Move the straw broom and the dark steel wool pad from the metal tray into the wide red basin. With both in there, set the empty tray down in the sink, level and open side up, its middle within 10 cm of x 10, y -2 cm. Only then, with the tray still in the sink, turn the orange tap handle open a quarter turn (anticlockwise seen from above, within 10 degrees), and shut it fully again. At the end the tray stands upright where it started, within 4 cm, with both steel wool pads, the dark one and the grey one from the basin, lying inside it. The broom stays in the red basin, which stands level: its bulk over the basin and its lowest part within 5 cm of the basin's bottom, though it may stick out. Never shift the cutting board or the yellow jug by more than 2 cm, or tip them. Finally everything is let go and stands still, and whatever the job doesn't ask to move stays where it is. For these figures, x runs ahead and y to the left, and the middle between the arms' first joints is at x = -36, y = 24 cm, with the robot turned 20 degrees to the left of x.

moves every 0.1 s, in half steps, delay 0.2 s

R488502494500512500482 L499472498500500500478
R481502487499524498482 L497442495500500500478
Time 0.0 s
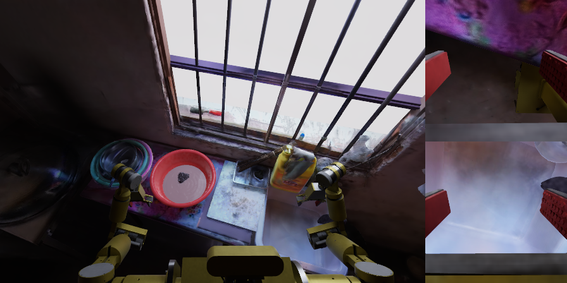C552 R619783361498600499600502501085e630754317 L402782361499600501600501502084e392753318

R461504486502536499488 L516414508504502499485
R447504484503546498500 L532396521506504498500
R423496509512540503500e442512498 L564420541509510499500
R402488538522534506500e444508498 L584450555513514501500
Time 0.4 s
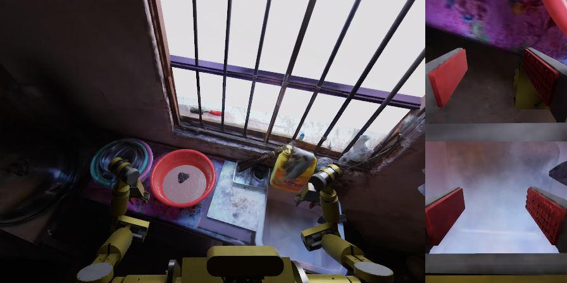C552 R613783360500600502597501476063e623756317 L405768361500600501600500501058e395745325

R404484554526528506500 L600468561512516499500e514448534
R405482563530522508500 L603474561512516499500e505446531
R412484573533524508500 L596476562513516501500
R418486578533528508500 L601476563512516499500
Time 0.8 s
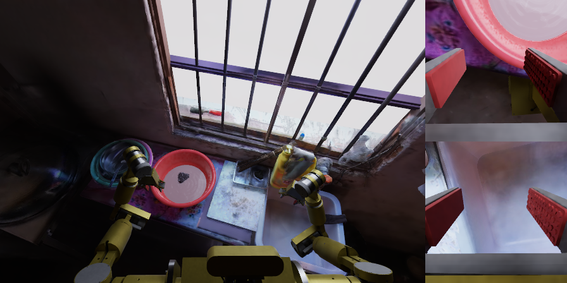C552 R592780370497598520587512452064e610758316 L425757373502600510599499490060e398732334

R429486583536528509500e490510490 L596476559512514499500
R435488588537530508500e503510490 L592478557512514499500
R448492589536532506500 L569484542509512499500
R452492591537530508500 L547488528507508500500
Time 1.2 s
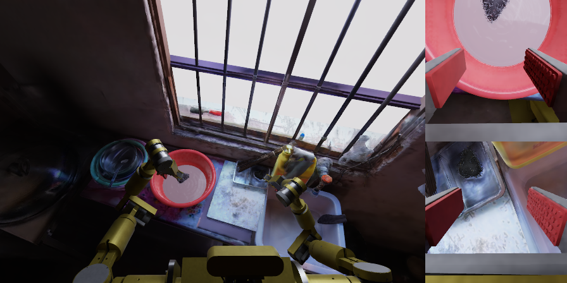C552 R573774390497587549572536441064e603760314 L447752387504598518598500478060e406723339

R456494586537528508500 L520492515
R459496581533528506500e492498503 L502498503
R471500560522522504500e498488514
R486498542517514500500
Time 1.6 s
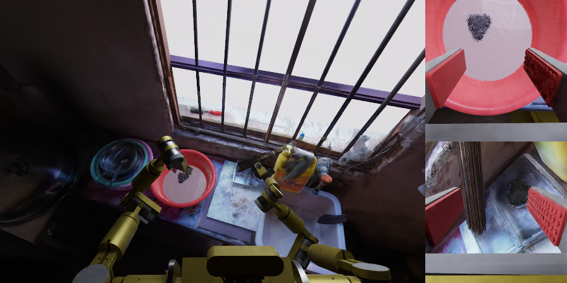C552 R562772410506569572553559439064e600762311 L456750392506597522596500473060e411718341

R494502519507506500500
R503506500
R506506498
R506504498
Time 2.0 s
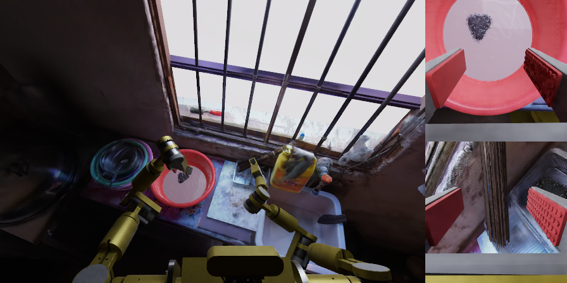C552 R558771418511561578547566442064e599760313 L456750392506597522596501473060e411718341

R507504500
R507506500
R504504499
hold
R503516518
R502530538
R504540546500498500500
R506544553500496500500e528488519
R507538544e527484520
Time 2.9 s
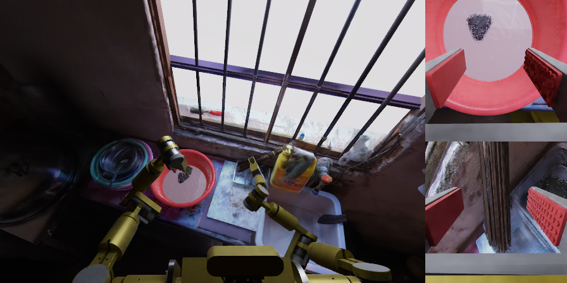C552 R557776423510561578548566442064e600760314 L456750392506597522596501473060e411718341

R508528539500498497500
R505516521
R502504503
R500502500500500500460
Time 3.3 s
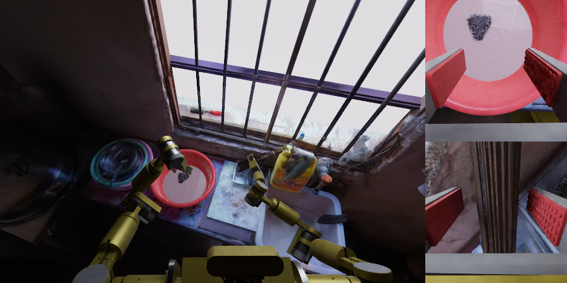C552 R558783432509561579550566443064e604758317 L456750392506597522596501473060e411718341

R501502502500500500460
R502502503500500500460
R501500502500500500464
R500500500500500500464
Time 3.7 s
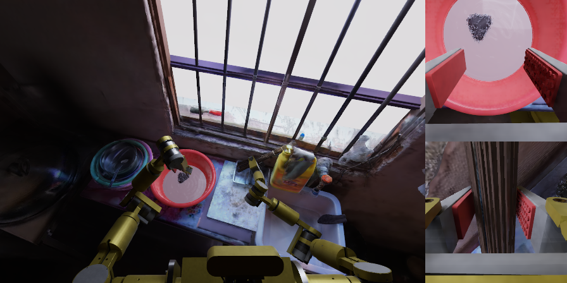C552 R558783432509561579549566443037e604757317 L456750392506597522596501473060e411718341

R500500500500500500464
R494476502
R487452502
R465426493498494501490
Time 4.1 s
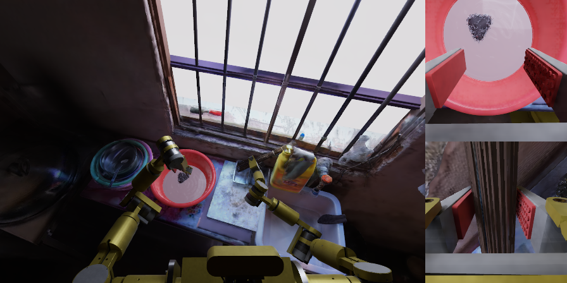C552 R559783432509561578549566443037e603757317 L456750392506597522596501473060e411718341

R446412480498486504490
R428426458496474508490e504478522
R417446439494466509490e515488514
R418456431495462511490
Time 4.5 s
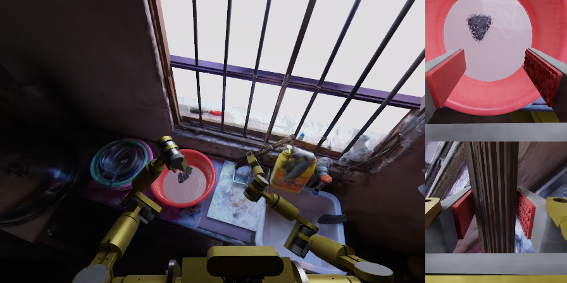C552 R550768429502563577553565446037e600752321 L456750392506597522596501473060e411718341

R416466425492458513490
R420474419491456511490
R424482414491456511490
R428492409490454514490 L519496492500494490500
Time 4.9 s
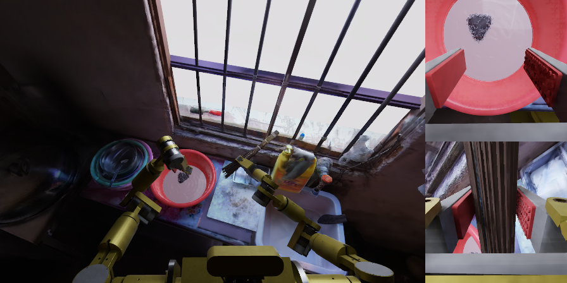C552 R530758413473566570563567461037e603751323 L456750392506597522596501473060e411719341

R432500408490452514490e537510493 L538492485500490480500
R438508407489452513490e538508495 L559490480501488470500
R444510408491452511490 L576488475503484463500
R442510409489454513490 L585486471502482459500
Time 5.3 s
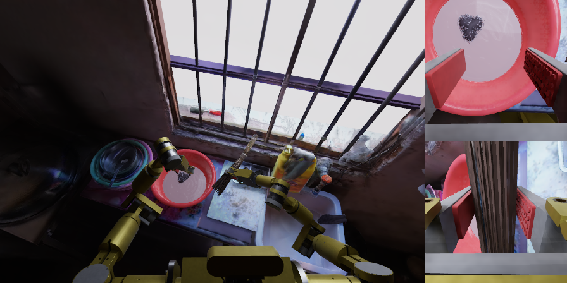C552 R514758392444567549567571480037e608754321 L462749390515596523597490479060e412722339

R441510407489454513490 L588484469503482456500
R444508412491456511490 L582486471504484460500e503556473
R448510417491458511490 L575490471503486463500e493552473
R461506439491468509490 L551494478501490474500
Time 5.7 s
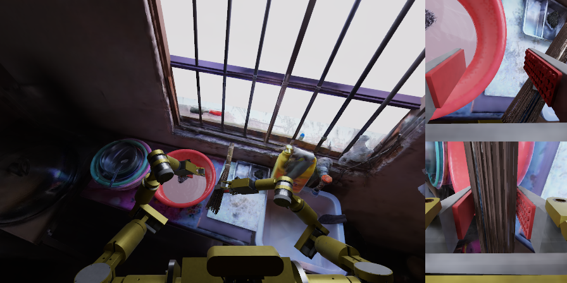C552 R501759371425563519564577500037e612755320 L481745384540586530591460492060e418734334

R474504460493480505490 L536496484500492483500
R486502480498490504490 L520498493500496490500
R498500497e511496505 L505502497e484500502
Re511494505 Le482496506
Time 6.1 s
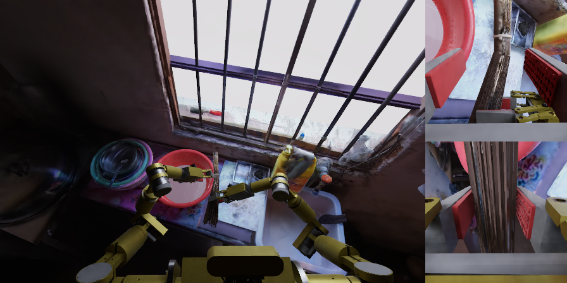C552 R494762359420560500559580509037e611755320 L491743381553578534583444498060e418742330

hold
hold
hold
L513512511501502502494
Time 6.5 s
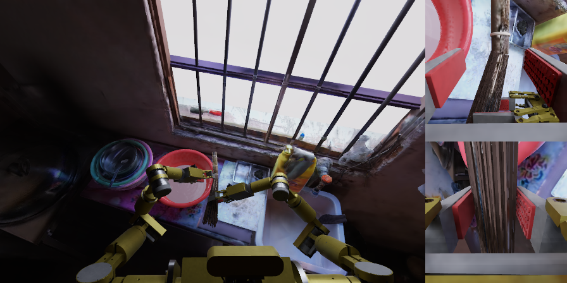C552 R493761359419559499558581510037e612754320 L491744380553577534583444498060e416742329

L526526523501502502494
L535540524501502502495
L537548525e482508496
L528542519e476502500
L515534514
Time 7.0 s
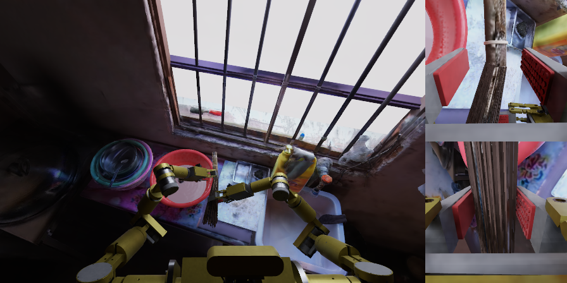C552 R493761359419559499558581510037e612754320 L498749385554577535583444496054e417743329

L509518506
L501506502
L501502502500500500460
L503502500500500500460
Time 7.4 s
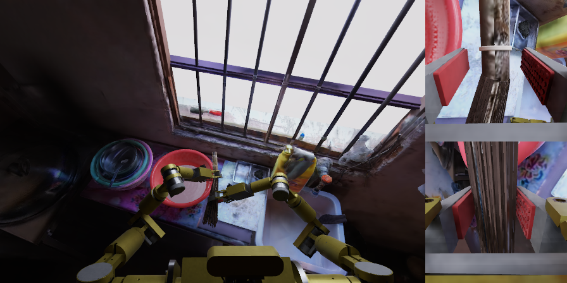C552 R493761359419559499558581510037e612754320 L501755387553577534583445496054e415744329

L502502499500500500460e486494505
L500500500500502500475e483494504
L498502501501502502475
L500500500501500502475
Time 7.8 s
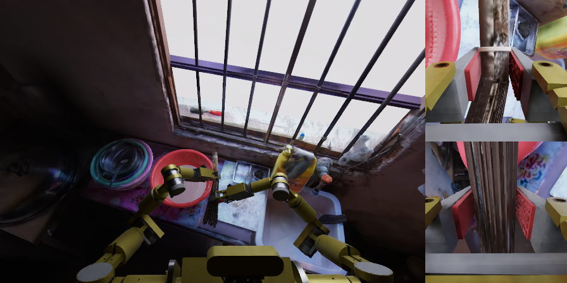C552 R494762359419559499559581509037e612754320 L502755387554577534583444497026e414744329

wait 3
R500500500500500500524
R503498500500500500524
R527482500500502497523
R548466502500502497508 Le483494504
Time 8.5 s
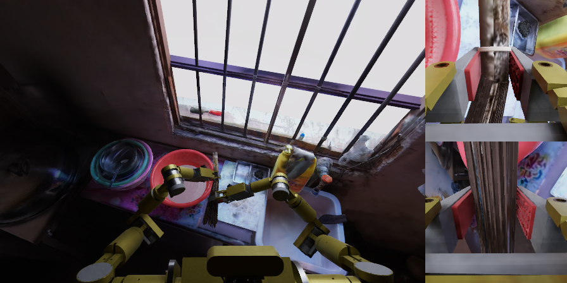C552 R494761359419559499558581509045e613754321 L502755387553577534583445495025e413743329

R574468524505508487482 L494498509503510500490e474482511
R594476541509518474481 L488494518505522504490
R591496558513524463488 L484488529505532507490
R586514571516528457500 L481484538507542507490
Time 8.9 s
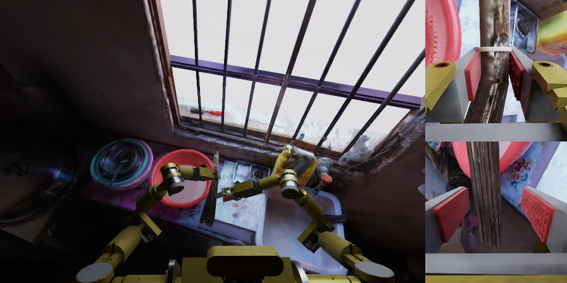C552 R506756361424565504565575508045e617749325 L501755388555577532583446489025e410741331

R583526578516528454496 L479482542507544507490
R579534583516528454500 L479482542507544507490
R575544587515528455500 L480480544509544509490
R572554591513528456500 L478480545509544509490
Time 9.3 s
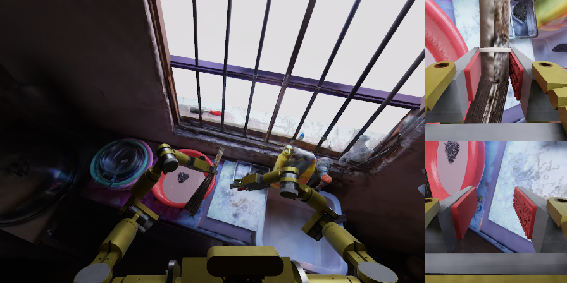C552 R526760378453584526587549498036e619737333 L497753396558580517577453457025e406729337

R566556588512526459500e444498504 L483512544513540501490
R559554586512524462500e433510496 L487546547517536493490
R536544558509518474500 L493578535514520485490
R528530539506512481500 L501590522512502479490
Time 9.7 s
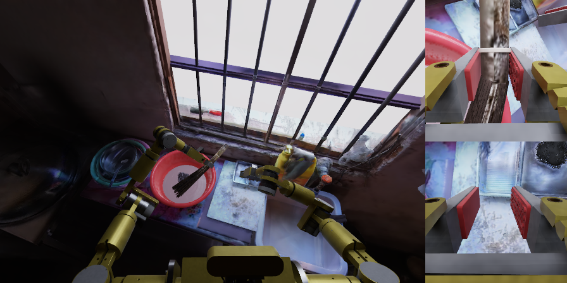C552 R542772399490590542597519482033e612731337 L493754406559580505558462428025e407716341

R515514521503506490500 L499578508507500485490e488582469
R501502504e477520489 L497556502501498492490e499550478
Re479520488 L501524502
R497504495 L497504502
